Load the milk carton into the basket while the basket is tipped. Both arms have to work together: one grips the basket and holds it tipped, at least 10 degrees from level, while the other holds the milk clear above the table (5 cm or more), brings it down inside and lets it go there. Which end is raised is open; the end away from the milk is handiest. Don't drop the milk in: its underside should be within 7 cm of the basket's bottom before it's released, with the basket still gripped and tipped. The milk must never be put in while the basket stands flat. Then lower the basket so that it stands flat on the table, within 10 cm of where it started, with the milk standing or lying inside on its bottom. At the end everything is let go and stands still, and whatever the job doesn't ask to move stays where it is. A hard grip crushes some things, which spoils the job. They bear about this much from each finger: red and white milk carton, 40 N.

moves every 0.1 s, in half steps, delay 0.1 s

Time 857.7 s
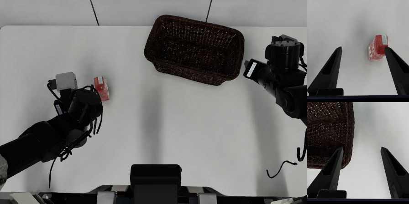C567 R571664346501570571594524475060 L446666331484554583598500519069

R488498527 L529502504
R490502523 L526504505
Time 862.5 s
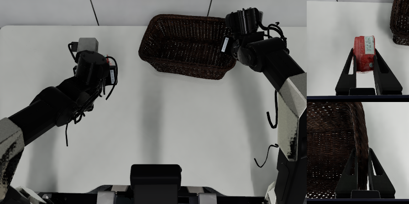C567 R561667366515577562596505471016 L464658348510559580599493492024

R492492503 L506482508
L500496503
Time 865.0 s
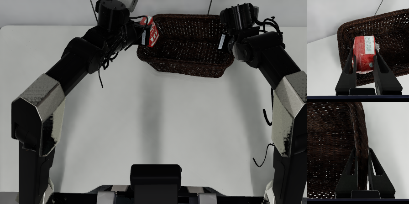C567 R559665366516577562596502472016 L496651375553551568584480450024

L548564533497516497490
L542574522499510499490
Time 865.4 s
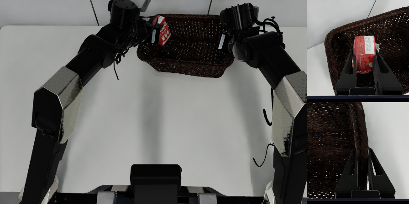C567 R559665366516577562596502472016 L504661381560548564579478443024

L535576500
L524566498
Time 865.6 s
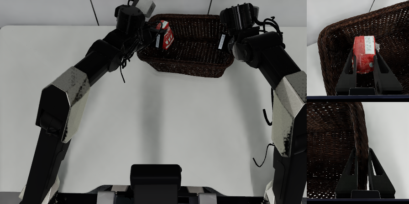C567 R559665366516577562596502472016 L507667381560548564579478442024

L515556498
L507534498
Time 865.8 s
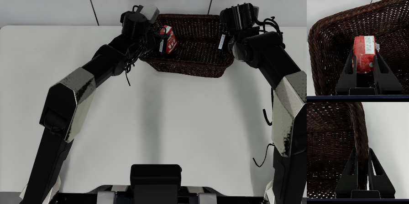C567 R559665366516577562596502472016 L509673381560549563579478442024

L504518498
L503506497497502500528
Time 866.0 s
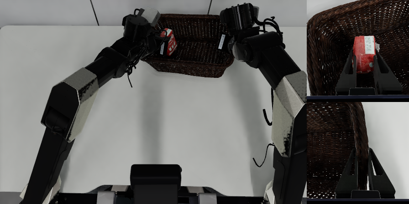C567 R559665366516577562596502472016 L510675381560549563579478442024

L503502497497502500528
L497492497497500500519
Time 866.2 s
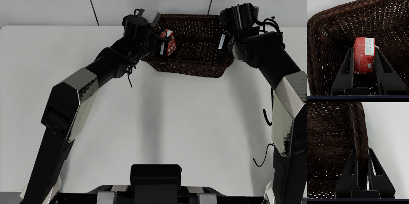C567 R559665366516577562596502472016 L510675382560549563579478442040

L491488495
L486476492
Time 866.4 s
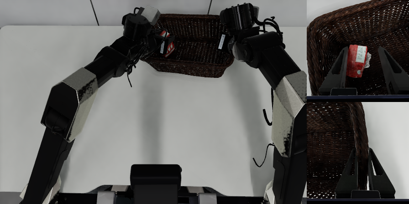C567 R559665366516577562596502472016 L510673381560549563579478442050

L483468492
R504508498500500503490 L480468492
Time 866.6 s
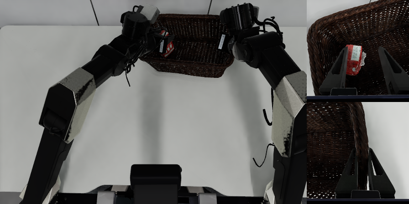C567 R559665366516577562596502472016 L509670380560549563578478442050

R510516498502500507490 L480474492
R518530495503500514490 L483484492
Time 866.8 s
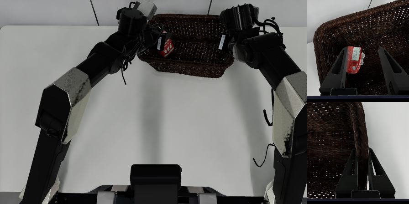C567 R559666366516576563596503472016 L507666380560548563578477442050

R522540493505500518490 L486488492
R525548490504502520490 L486492492
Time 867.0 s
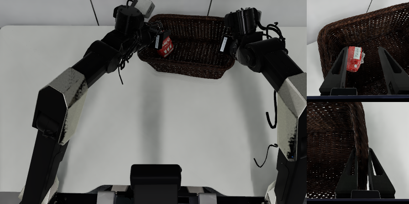C567 R560669366511576564596509473016 L506663379561548563578477442050

R525548490504502520490 L486492492
R521542492504502517490 L486494492
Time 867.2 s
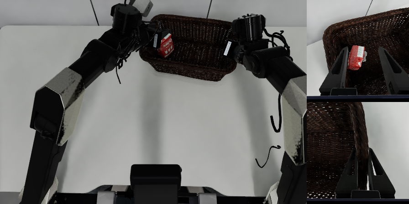C567 R562673366506575565595516473016 L505661379561548563578477442050

R517536494502502515490 L486496492
R514526494500502511490 L484498491
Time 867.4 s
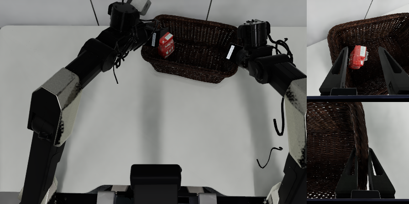C567 R564677365502575567594522473016 L504659378561548563578477442050

R510518495502502507490 L485498489
R506508497502502504536 L485496489
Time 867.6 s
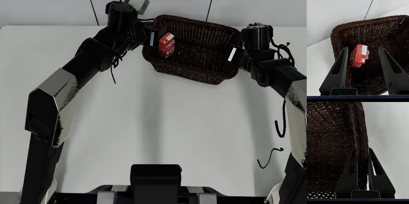C567 R564679365499574567593525473016 L503658378561548563578477442050

R504502498500500503536 L484496488
R505484494499500501534 L481494488
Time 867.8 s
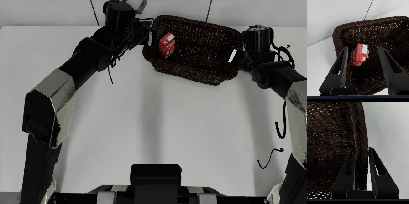C567 R565680364499574567593526473032 L501656377561548563578477442050

R508466488500500500514 L478492485
R509450484 L477488484
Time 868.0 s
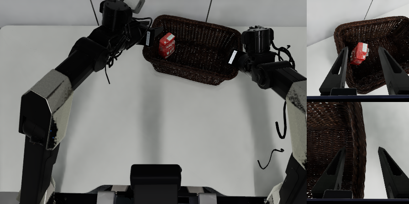C567 R565680363499575566593524473054 L500655376561548563578477442050

R511440485 L474486481
R509446487 L474486484
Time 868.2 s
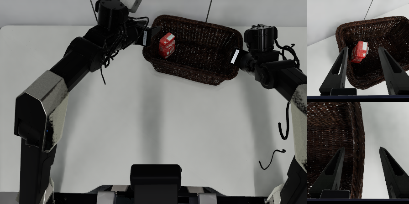C567 R566676361499575566593524473055 L498652374561548563578477442050

R509452487 L477486484
R507470493 L485498489
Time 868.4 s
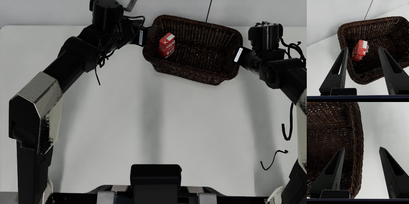C567 R566672360500575566593524473055 L496650373561548563578478442050

R504484498 L494508495
R501494501 L497516497
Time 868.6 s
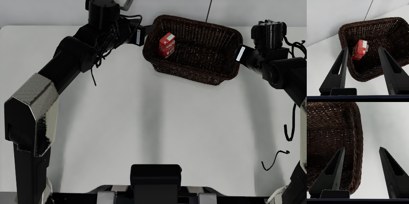C567 R567669359500575567593524473055 L494648372561548564578478442050

R501496501 L499516499
R501496501 L499518499
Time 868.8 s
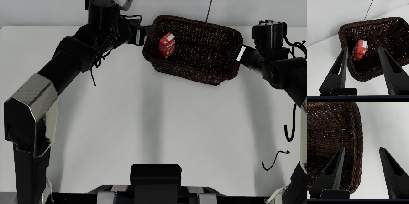C567 R567669359500575567593524473055 L494648372561548564578478442050

R501496501 L499518499
L499512499
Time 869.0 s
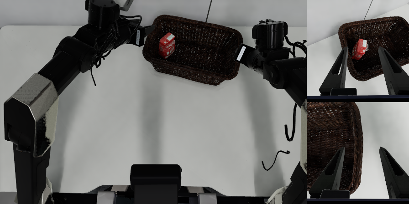C567 R567669359499574567593525473055 L494648372561548563578477442050

L500506500
L500504500
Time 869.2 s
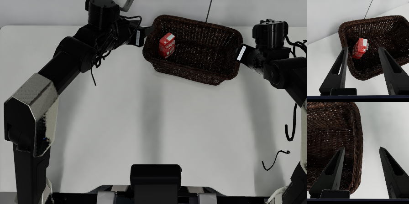C567 R567668359499574567593525473055 L494649372561549563578477442050

L500504500
hold
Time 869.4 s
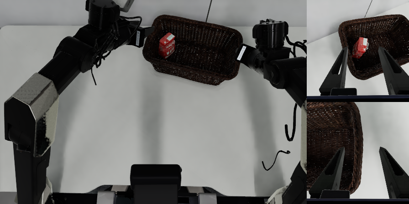C567 R567668359499574567593525473055 L494649372560549563578477442050

hold
hold
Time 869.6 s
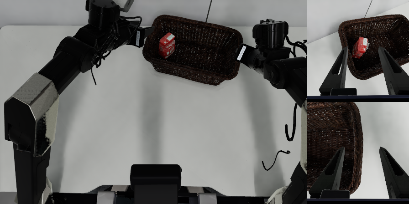C567 R567668359499574567593525473055 L494649372560549563578477442050

hold
hold
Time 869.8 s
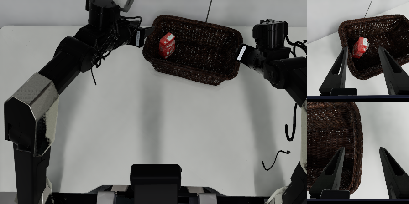C567 R567668359499574567593525473055 L494649372560549563578477442050

hold
hold
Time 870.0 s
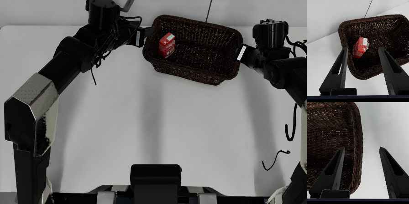C567 R567668359499574567593525473055 L494649372560549563578477442050

hold
hold
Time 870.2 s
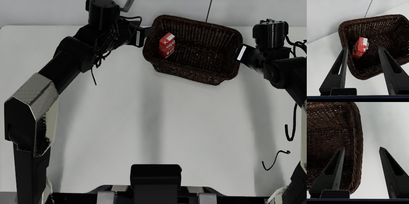C567 R567668359499574567593525473055 L494649372560549563578477442050

hold
hold
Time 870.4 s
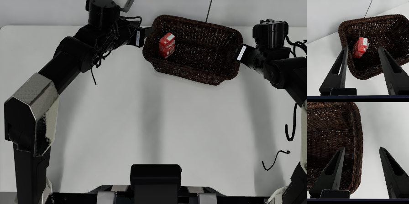C567 R567668359499574567593525473055 L494649372560549563578477442050

hold
hold
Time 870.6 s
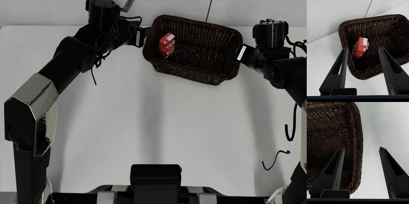C567 R567668359499574567593525473055 L494649372560549563578477442050

done
